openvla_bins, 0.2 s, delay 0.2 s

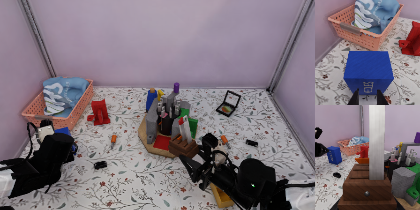R 91 136 592, -69 -44 58, 72 -46 52, 52. L -342 137 714, -32 -23 92, 93 -25 27, 25. Camera 679, 0 -76 -65

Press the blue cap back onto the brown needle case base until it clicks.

128 128 128 128 128 128 32 124 127 140 127 127 129 255
